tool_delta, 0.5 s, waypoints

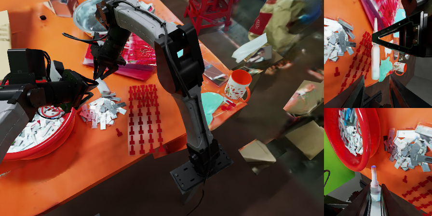R -207 517 459, -53 76 -38, 67 65 35, 17. L -207 485 381, 45 64 62, 53 -75 39, 38. Camera 706, 0 84 54, 100 -1 0

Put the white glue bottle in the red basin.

R500500500500500500483 L502500544501501501501
